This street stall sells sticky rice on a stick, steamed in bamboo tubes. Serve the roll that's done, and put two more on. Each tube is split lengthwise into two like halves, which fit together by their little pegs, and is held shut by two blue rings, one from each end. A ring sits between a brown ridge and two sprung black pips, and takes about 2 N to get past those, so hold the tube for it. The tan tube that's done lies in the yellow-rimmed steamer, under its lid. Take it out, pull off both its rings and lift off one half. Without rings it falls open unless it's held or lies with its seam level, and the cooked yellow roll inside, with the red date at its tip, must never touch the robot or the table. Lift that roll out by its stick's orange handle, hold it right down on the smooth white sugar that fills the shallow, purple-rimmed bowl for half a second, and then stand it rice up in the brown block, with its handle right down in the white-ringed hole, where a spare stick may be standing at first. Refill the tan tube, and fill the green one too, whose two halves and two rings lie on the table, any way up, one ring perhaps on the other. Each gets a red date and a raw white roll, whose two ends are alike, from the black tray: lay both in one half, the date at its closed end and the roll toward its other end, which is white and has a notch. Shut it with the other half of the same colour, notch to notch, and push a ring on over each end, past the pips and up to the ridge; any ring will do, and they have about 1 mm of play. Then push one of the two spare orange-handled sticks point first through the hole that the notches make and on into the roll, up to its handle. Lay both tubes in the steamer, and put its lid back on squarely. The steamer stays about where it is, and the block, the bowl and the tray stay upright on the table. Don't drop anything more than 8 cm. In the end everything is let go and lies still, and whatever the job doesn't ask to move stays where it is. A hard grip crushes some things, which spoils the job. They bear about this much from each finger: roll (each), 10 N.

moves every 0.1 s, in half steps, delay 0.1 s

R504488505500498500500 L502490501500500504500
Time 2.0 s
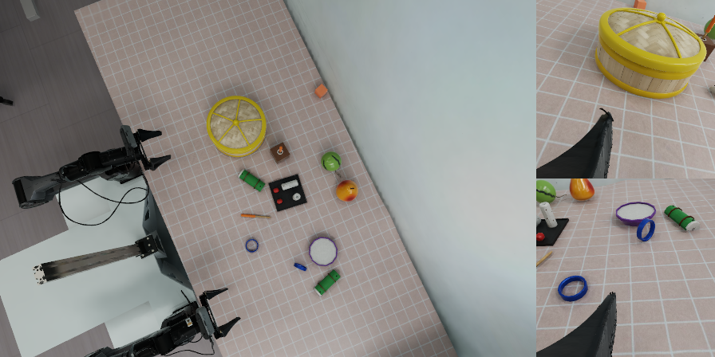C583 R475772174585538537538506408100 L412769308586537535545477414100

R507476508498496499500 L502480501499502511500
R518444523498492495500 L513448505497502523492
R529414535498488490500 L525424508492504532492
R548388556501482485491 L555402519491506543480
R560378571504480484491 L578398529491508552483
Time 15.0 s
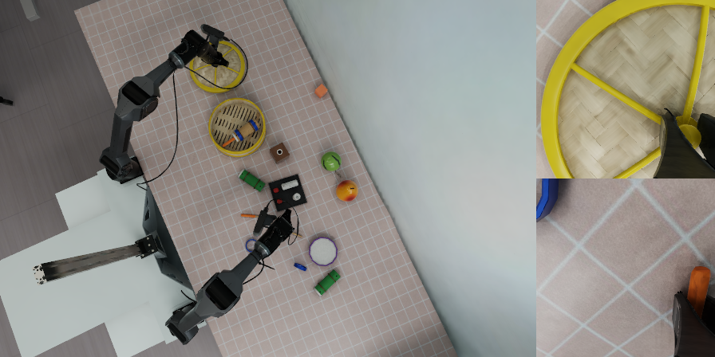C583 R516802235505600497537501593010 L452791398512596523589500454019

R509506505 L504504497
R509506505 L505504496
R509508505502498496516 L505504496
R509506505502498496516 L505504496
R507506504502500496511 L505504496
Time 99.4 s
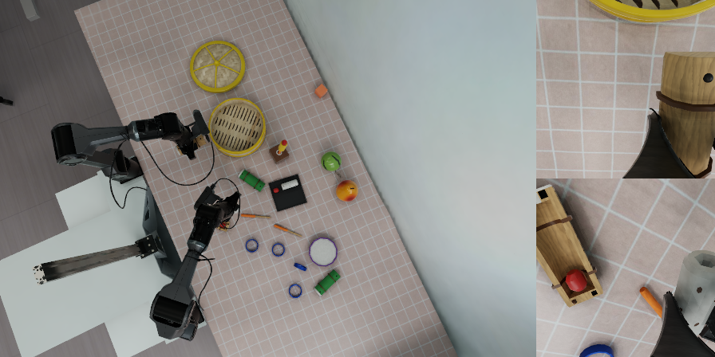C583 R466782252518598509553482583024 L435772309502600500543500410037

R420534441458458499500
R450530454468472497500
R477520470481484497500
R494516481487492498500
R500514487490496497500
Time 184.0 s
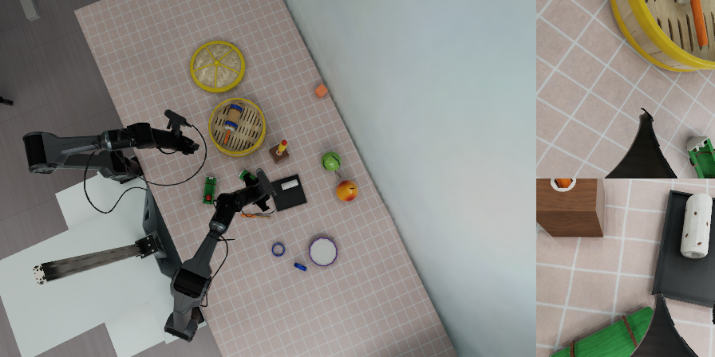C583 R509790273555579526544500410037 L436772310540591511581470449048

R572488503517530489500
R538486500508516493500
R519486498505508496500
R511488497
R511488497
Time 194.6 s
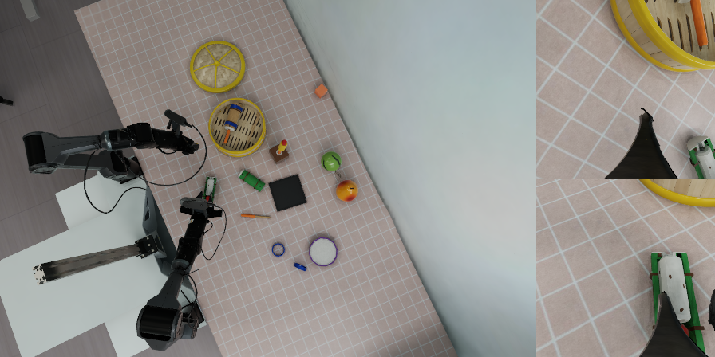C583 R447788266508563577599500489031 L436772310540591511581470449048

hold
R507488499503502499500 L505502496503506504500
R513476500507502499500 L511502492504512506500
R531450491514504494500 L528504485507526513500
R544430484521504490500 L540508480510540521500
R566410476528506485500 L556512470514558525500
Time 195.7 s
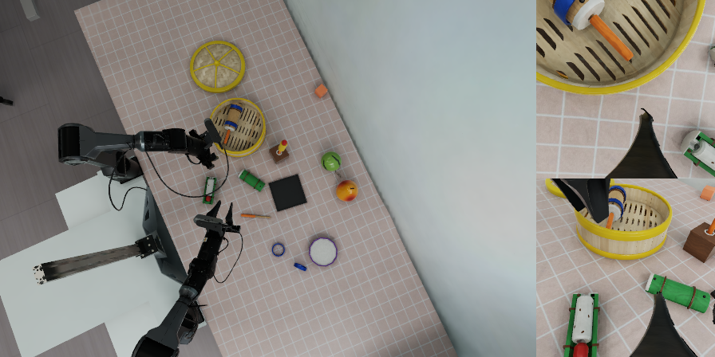C583 R471764256525541588597488478039 L456773301527596505543492410048

R609436423518514473509 L580532445522584527505
R610448417515514474507 L581534443522586527505
R607470409508514480510 L578538439521586524500
R604486403505512482507 L577540438519586523500
R597506399498510490509 L566540442519578521500
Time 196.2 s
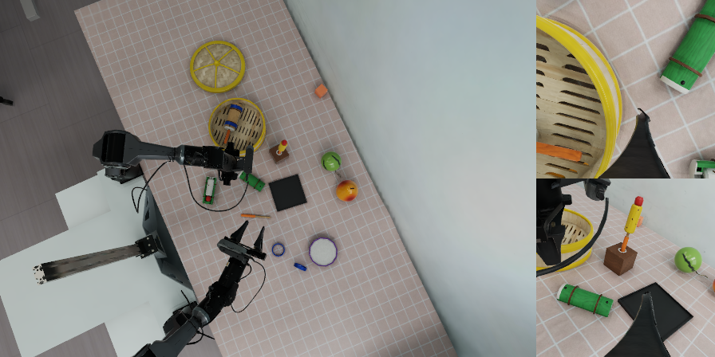C583 R499754235544526586589473463056 L478780288515599506479509403052

R593522397496510495507 L558540444518572518500
R586546398493506505507 L534532459513552514500
R583560399495506511500 L519524472510536512500
R576572400495502518500 L504514488507518508500
R568582402497500523500 L496508495505508507500
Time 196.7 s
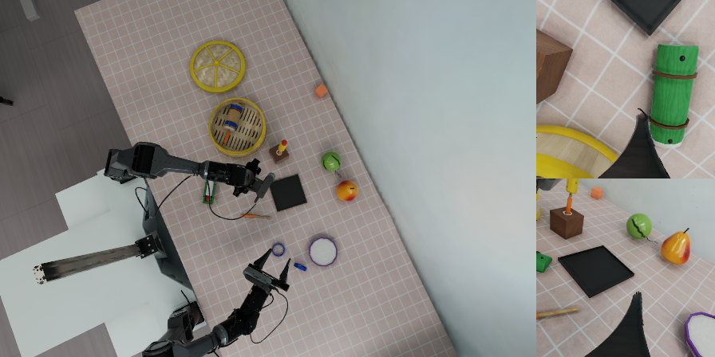C583 R517763211550533580586473457065 L487786280512599508446514417052

R558594409501496528500 L492506498504504506500
R552602412504494531500 L492506498502502505500
R538602425507492530500 L492506498
R530600437510492530500 L492506498
R518578460509494522500 L492504498
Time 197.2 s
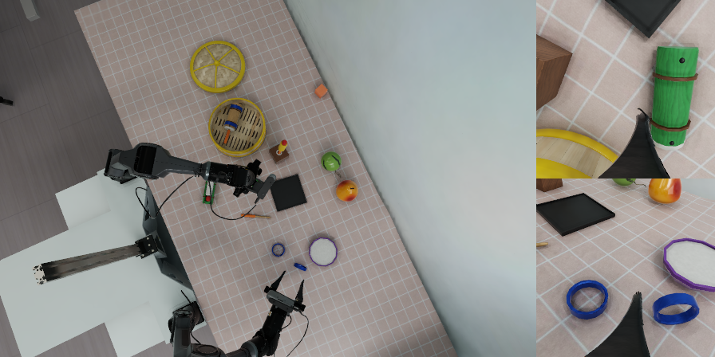C583 R527783194542542581590490458065 L487786280511599509445514417052

R510556476507496517500 L495502497
R505528491507496508500
R503510499505496503500
R503502504
R503500504
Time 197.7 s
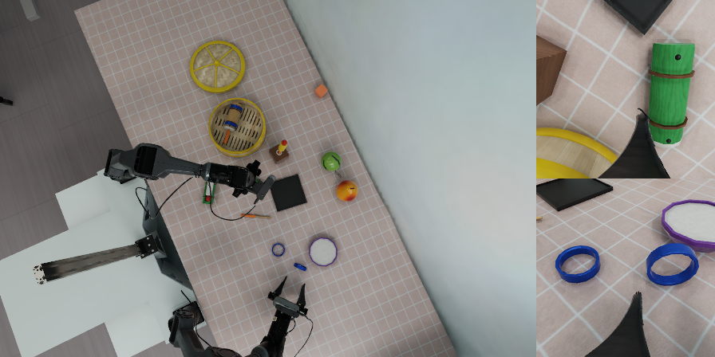C583 R528792189536544582592500460065 L486786279510599509445513418052

R503500504
R502500505
R503500504
hold
hold
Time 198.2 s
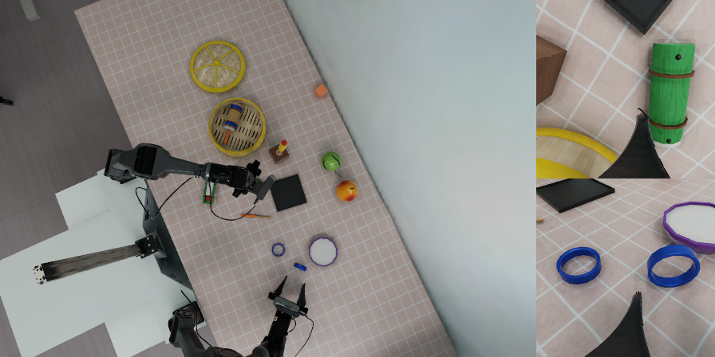C583 R529792189536542583592500461065 L486786279510599509445513418052

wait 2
R505504512 L502510501
R511510522 L504518500502498501500
R521518538 L504538502503498504500
R527524552 L501554503504500506500
R528526550 L504558505
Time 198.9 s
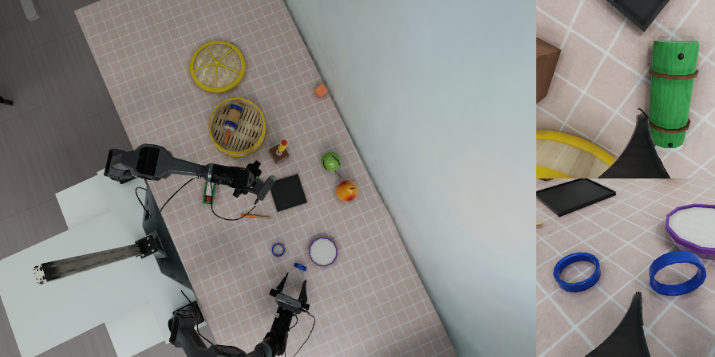C583 R531794194534541584592502462065 L486791280506599511444513418052

R525526544 L507558508502498501500
R519520528496504498500 L505550507
R514514516496504498500 L505542507
R510508507 L505530507
R508506502 L504520506
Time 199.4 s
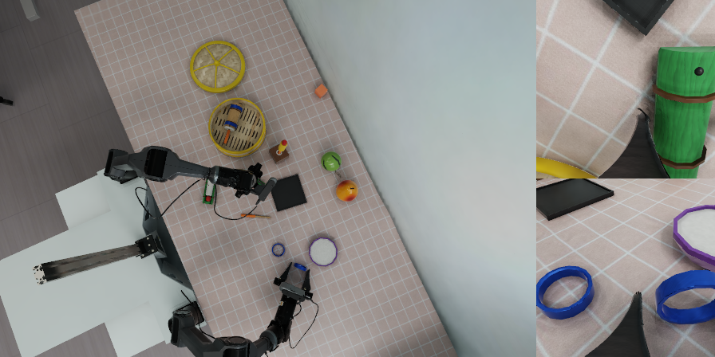C583 R533797200535541584592502461065 L487799280505599512443513419052

R506506501 L503512508
R504506500 L501508507
R504504500496502498494 L502506505
R504504500496502498494 L502506505
R503504499496502498488 L501506507
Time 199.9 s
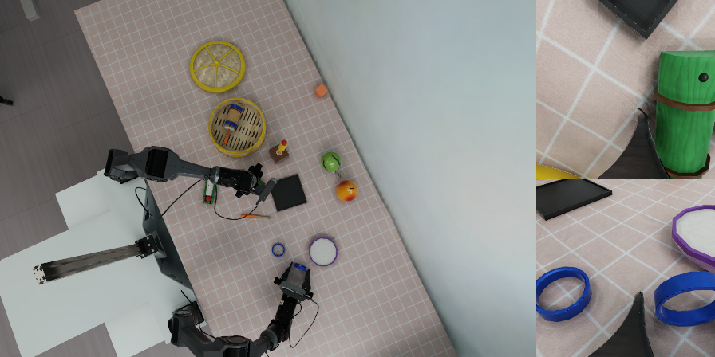C583 R534798201536542584592501460060 L487801280505599512443513419052

R500502500498500499488 L502506505
R500500500498500499488 L501506503
R500500500500500500488 L501504503
R498500499500500500488 L501506503
R498500499500500500494 L501504503
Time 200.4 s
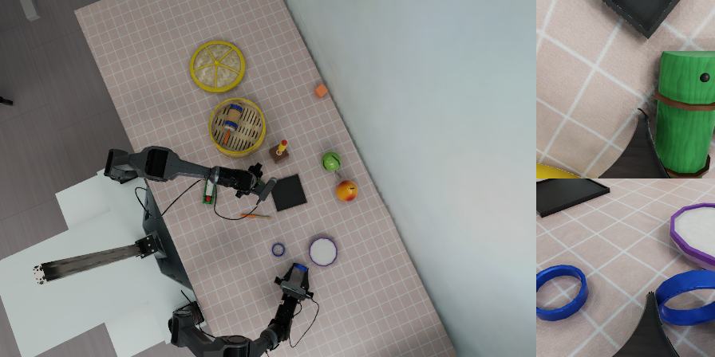C583 R534798201536542583592500460048 L487801280506599512444513418052

R500500500500500500494 L499504502
R497492501499500502494 L499504502499500502494
R497484501499500502504 L499504502499500502494
R497462501 L497504501501500503488
R496440500 L497504501501500503488
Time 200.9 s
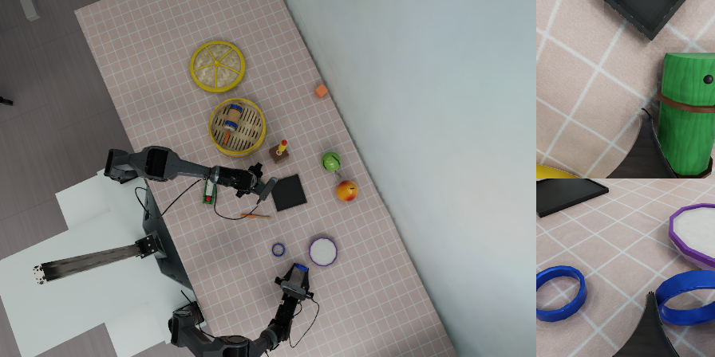C583 R535796200537543583591500459048 L487801280507599512444513418043

R493438501 L497502501501500503488
R493446501 L497502501501500503488
R495468502 L497502501499500502494
R496482500 L497502501501500503494
R497490501 L497488501499500502494
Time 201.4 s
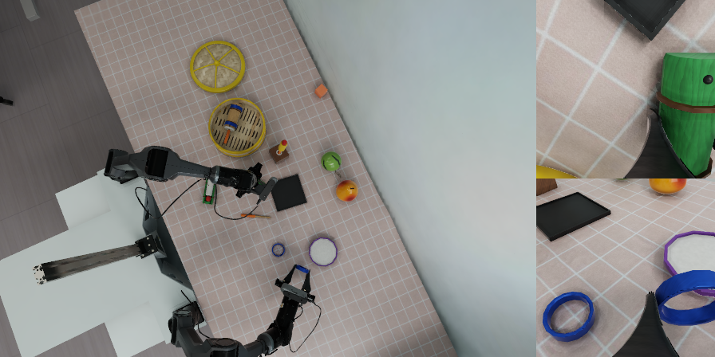C583 R534788201537542583591500459048 L487801280507599512444513418037

R497492501 L496476498499500502504
R498492499 L499464497
R498492499 L497452496
R498494499 L501454494
R500496500 L504460493
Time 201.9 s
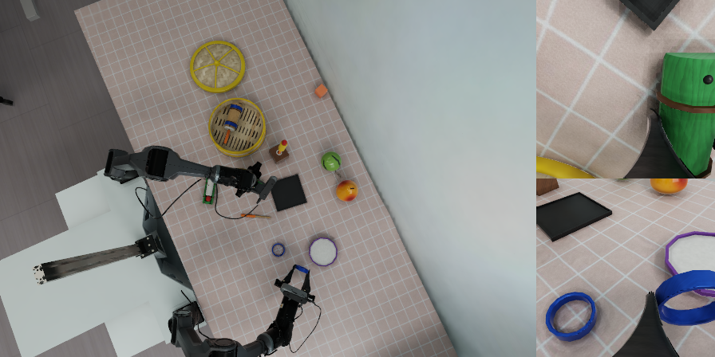C583 R534787201536543583592501460048 L486800281503599512445512418037

L506464492498502495500
L509464491496502494500
L509464491496502494500
L508466493496502494500
L506472492498502495500
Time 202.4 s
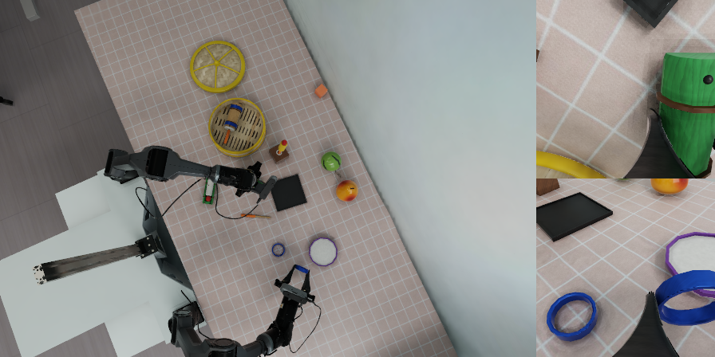C583 R534787201536543583592500460048 L486798281503599512445512418037

L505478494
L503488495
L501496498
hold
hold
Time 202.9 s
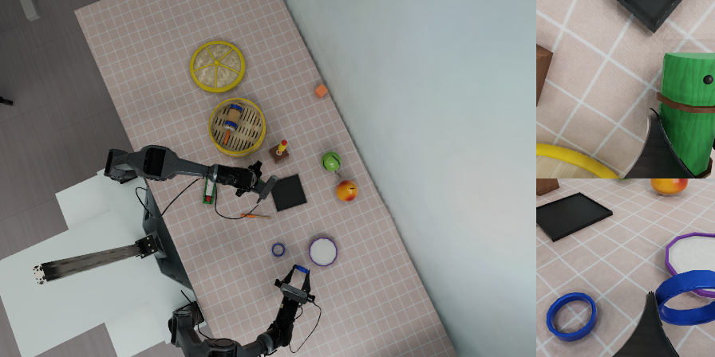C583 R534787201536543583592500460048 L487795281505599512444513418037

hold
L498490499500502500500
L496480498
L481466493498514499500
L467456485497526501500
L437462479498546504500
L414474471499562506500
L391488467498578508500
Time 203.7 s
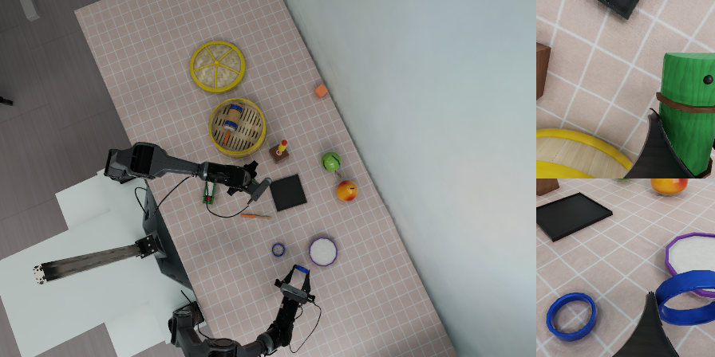C583 R534787201536543583592500460048 L480786280506599510432511428037

L383496465496586507500
L374506465496592507500
L371514467496594507500
L379524474496586507500
L388530478497578505500
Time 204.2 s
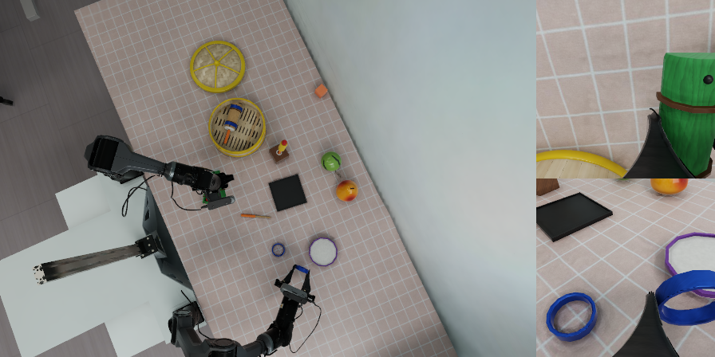C583 R534787201536543583592500460048 L451785274503600503401503486037

L421528484498556504500
L446524488498540504500
L475516492497520501500
L488512494497510501500
L494510495
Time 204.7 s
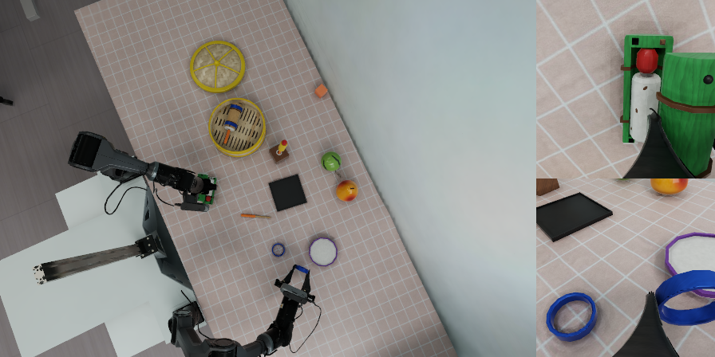C583 R534787201536543583592500460048 L440787272502600501401502512037

L495510497
L495510497
L495510497
L496508498
L496506498
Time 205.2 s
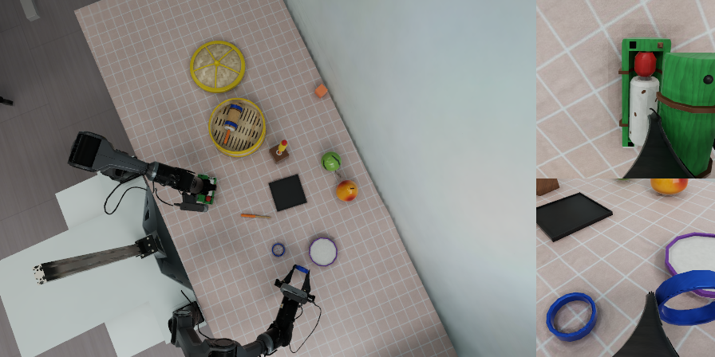C583 R534787201536543583592500460048 L440788272502600500401502513037

L498504499
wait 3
L505504498
L511508497502498501500
L525516495
L539520495
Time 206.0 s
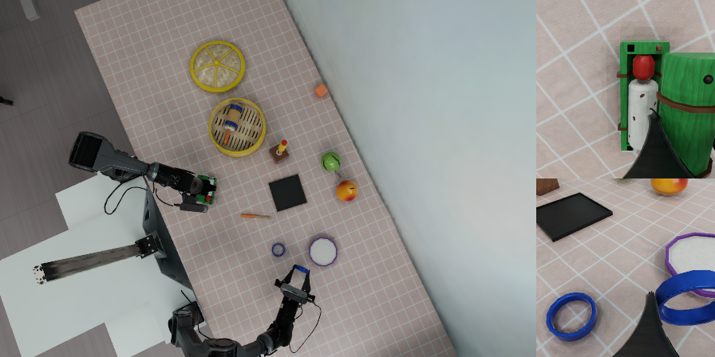C583 R534787201536543583592500460048 L440789271500600501401500514037

L541522494
L536524496
L525524499
L517520502
L514514503
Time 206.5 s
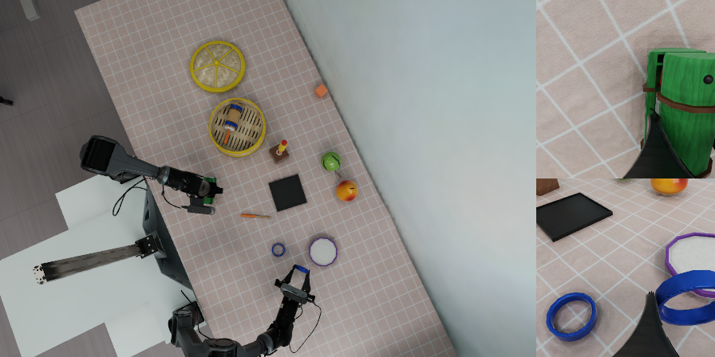C583 R534787201536543583592500460048 L445794270501600500401501514037

L510510503
L506508505
L504504505
L504504505
L504504506
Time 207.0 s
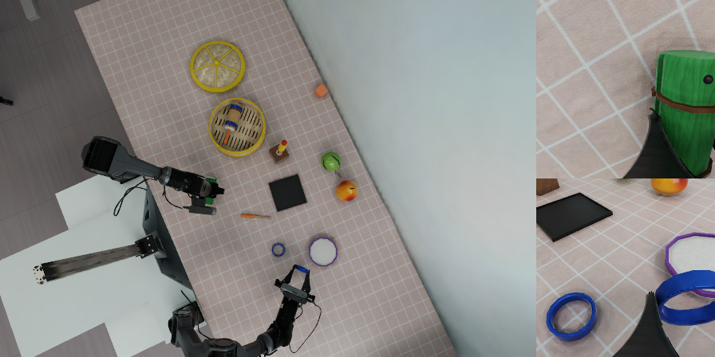C583 R534787201536543583592500460048 L446795269502600500401501514037

L504504506503498499514
L504504505503498499511
L503502504503498499506
L503500504
hold
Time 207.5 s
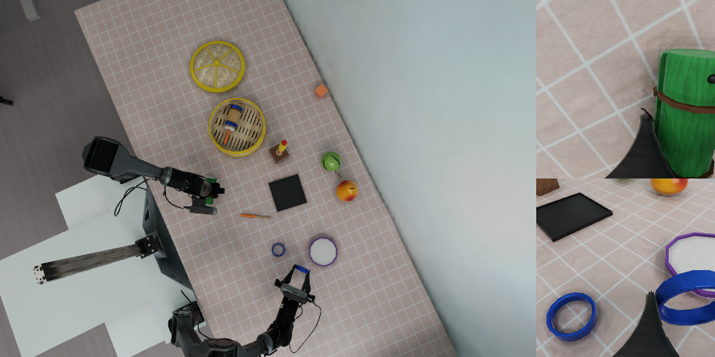C583 R534787201536543583592500460048 L446796270501600501401501513048

hold
L502502501
L502506501499500502500
L502514501
L502518501
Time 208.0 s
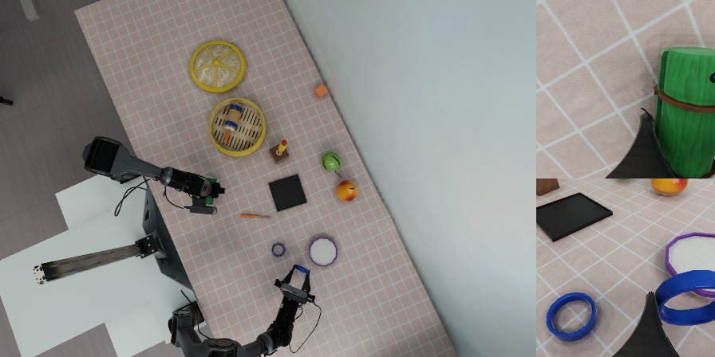C583 R534787201536543583592500460048 L446796270501600502401501513048

L503516499497500501500
L500514500
L497510501
L496506500
L494504499
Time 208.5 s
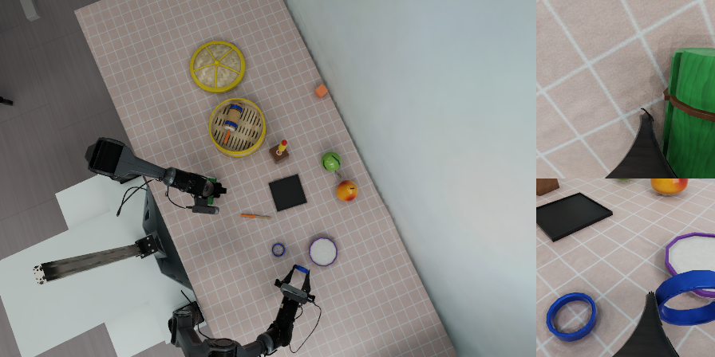C583 R534787201536543583592500460048 L447799270501600501401501512048

L492504498
L492504498498502504494
L494504499498500504494
L496502498499500502491
L496502500499500502493
L497500501
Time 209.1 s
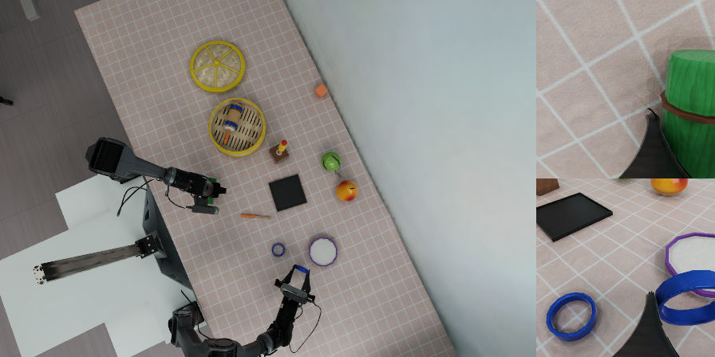C583 R534787201536543583592500460048 L447799270500600501401500512038

hold
hold
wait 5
R494498508498496495500 L500500500500500500494
R487494516497494489500 L500500500500500500494
R465488538492484471500 L500500500500500500494
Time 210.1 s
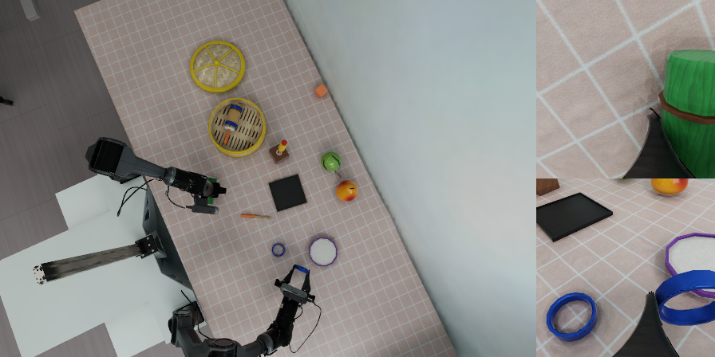C583 R534786201536543583592498461048 L447799270500600500401500513038

R443484558488476458500 L500500500500500500504
R420480576483468442500
R409476586479462431500
R401476588477460423500
R398478585476458420500
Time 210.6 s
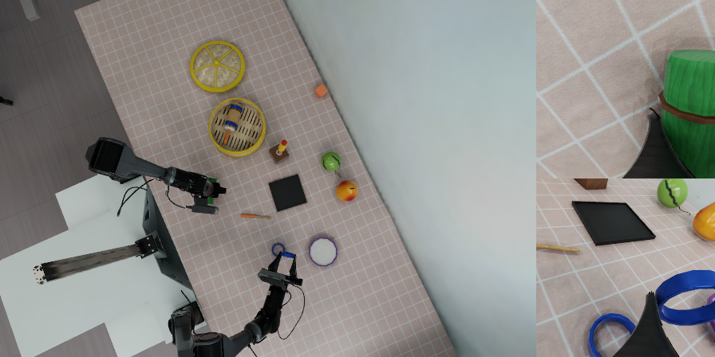C583 R520781216531538587591463484048 L447799270500600500401500513038

R394480578477458418500 L500494500
R395482574478458417500 L500488500
R396484568480458416500 L500470500
R396486563483458415500 L500454500
R397486557487460417500 L509436496496492498500
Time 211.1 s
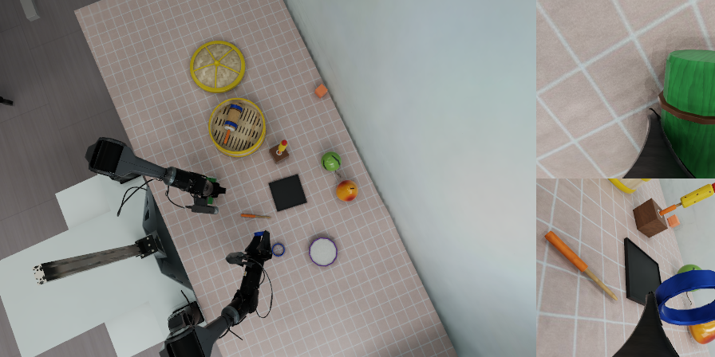C583 R495773235520532592546414520048 L446798270498600501401498513038

R397488553487462419500 L518428491494484495500
R411494546490468432500 L531436487485468494500
R425500540492474442500 L540446483478456495500
R449510534494486463500 L554450478470442498500
R467518530495494479500 L563450474465434498500
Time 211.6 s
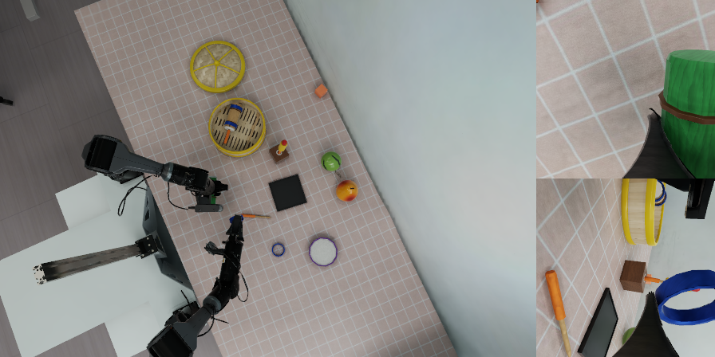C583 R476769247511528595494404529048 L452788268501599490400501492038

R482520522495500493500 L566454473463434501500
R491526513493502501500 L562456476463438501500
R497524505494504504500 L548464482471456503500
R502522501494504504500 L534472486479470501500
R503518499494504504500 L518480491488484501500
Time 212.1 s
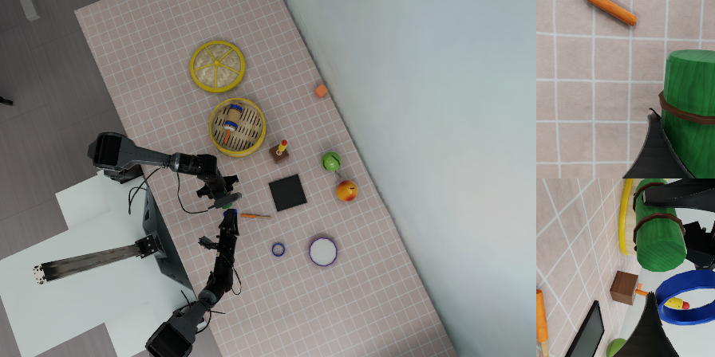C583 R472770250511527596489405528048 L462782265507596472409495459038

R503518499494502504500 L510486494495490502500
R503520499494502504500 L507488495
R503518499494502504500 L506488496
R503514499 L505488496
R503508499 L506488496
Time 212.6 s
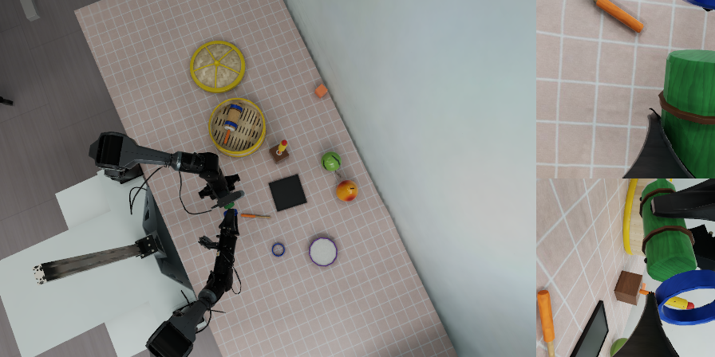C583 R473772250511530595490405531048 L463781264508595469411492454038

L504490497
L504492497
L501496498
hold
hold
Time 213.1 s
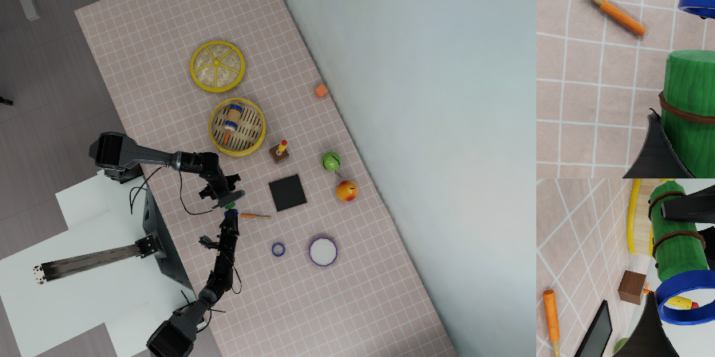C583 R473772250511530595491406531048 L464780264508595469412492453038

hold
R499502502
R498502504
R496502512
R495502518
R494504520
R495504518
R494504515
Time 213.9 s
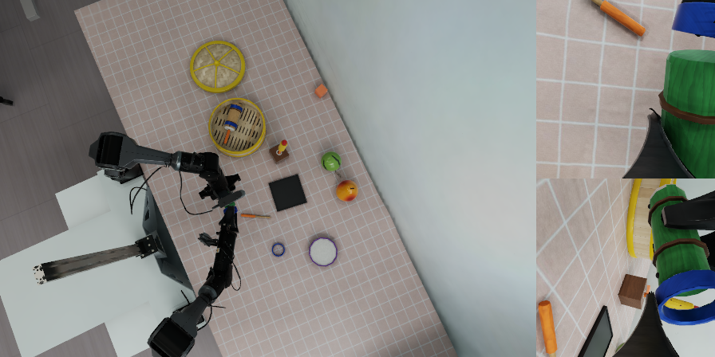C583 R472773253511531595492405532048 L464780264508595469412492453038

R494504512
R495502509
R497502505
hold
hold
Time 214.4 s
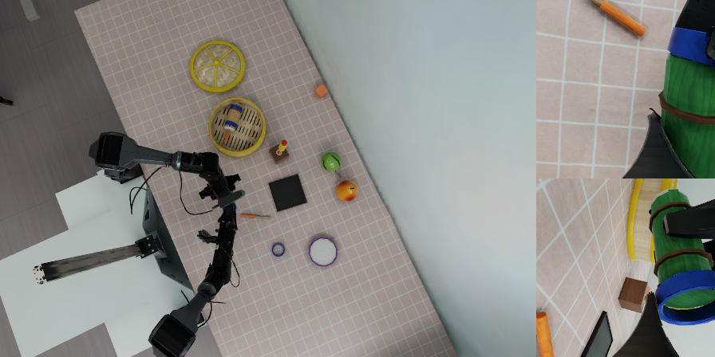C583 R471773255511531595492405532048 L464780264508595469412492453038

R502500501
R504500502
R507502504
R508502506
R507500508502496501500
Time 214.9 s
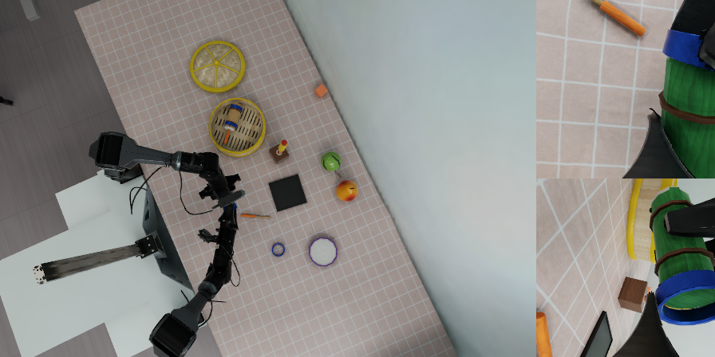C583 R472774255511531595492405532048 L464780264508595469412492453038

R504498509503494504500
R499500511502490505500
R495502511501486507500
R491504513501486507500
R487504516501484507500
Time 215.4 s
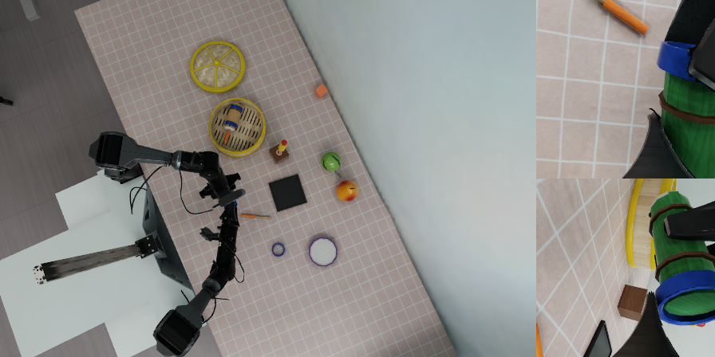C583 R472774258506531595493405531048 L464780265508595469412492452038

R479506519500484504500 L498500495
R477506519500484504500 L498500495
R481504515500486504500 L499500497
R486502511501490503500
R487500507501492503500
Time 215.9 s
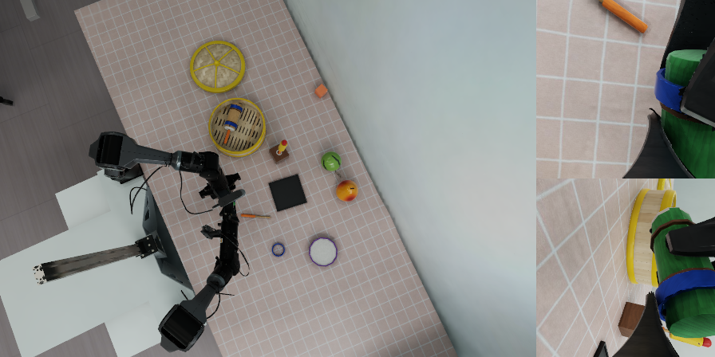C583 R470776261497532595493405531048 L464781265508595470412492453038

R488500505502494501500 L500498496
R489498503 L501498494
R489498503 L501498494
R489498503 L500498496
R489498503 L500498496
R491498504 L500498496
R494498504 L500498496
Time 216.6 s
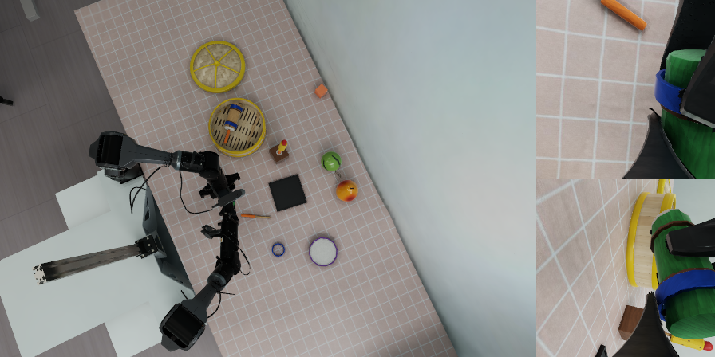C583 R469776261495531595494405531048 L463781265507595470412492453038

R495498502 L502498496
R495498502 L502498496
R495498502 L502498496
R496498503 L502498496
R496498503 L502498496
R496498503 L502498496
R496498503 L502498496
R496498503 L502498496
R496498503 L502498496
R496498503 L502498496
R496498503500498500516 L502498496
R496498503500498500516 L502498496
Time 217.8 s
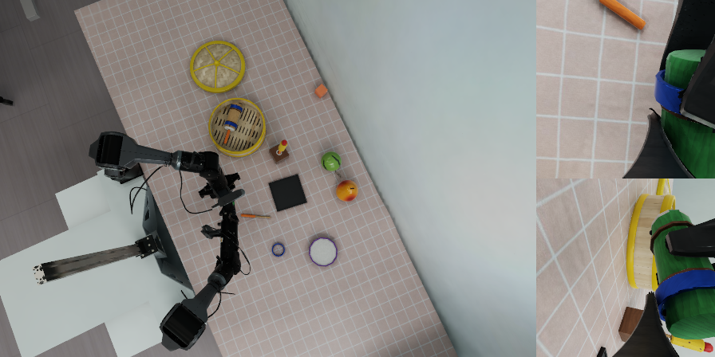C583 R469776261495531595494405531051 L463781264507595469412491453038

R498498499500500500510 L504498502
R505500494 L506502519
R507500495 L505502521
R507500495 L503504520
R506498488 L503504515
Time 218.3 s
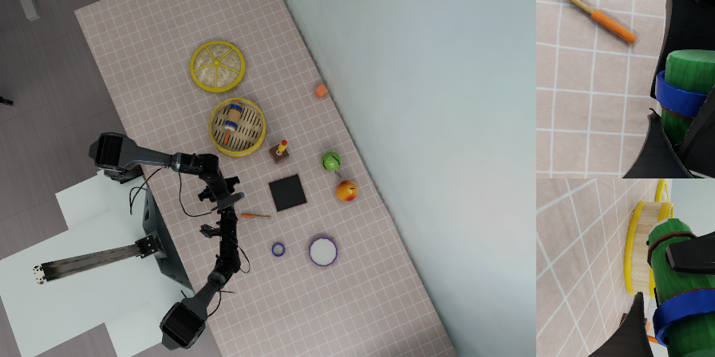C583 R467776262493531595493405530063 L463780262507594468412491454038

R508496480 L502502510
R510488458499504502500 L502502505
R510482440
R523482438495514506500
R535484441492524512500
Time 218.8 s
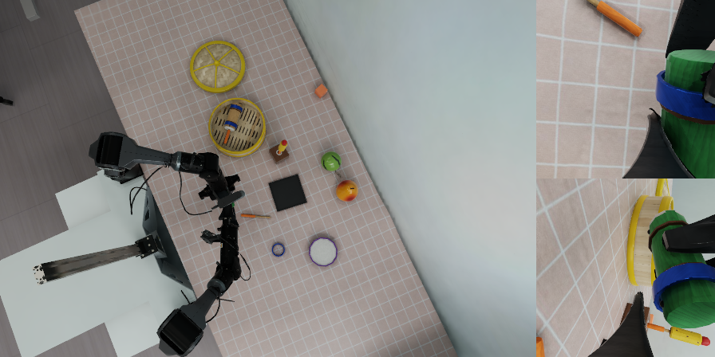C583 R470774254495532595495405531063 L463780263507595469412492454038

R554494451487542520500
R570504455483556529500
R585510454482568540500
R592512448483578545500
R590516443487580552500
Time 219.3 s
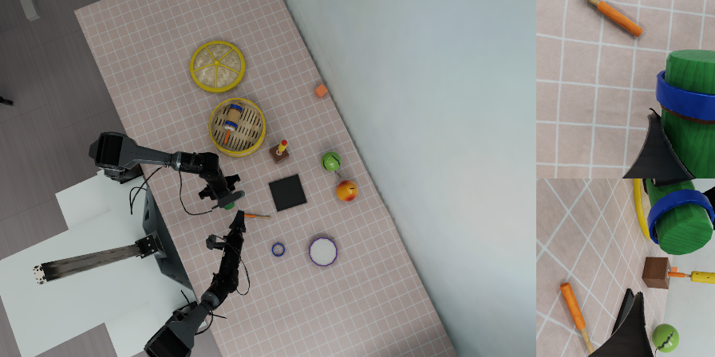C583 R483773246522543588527411537063 L463780263507595469412492454038

R586518438490582554500
R579516437494582555500
R574514435499582555500
R565516435500582556500
R558520435503582555500
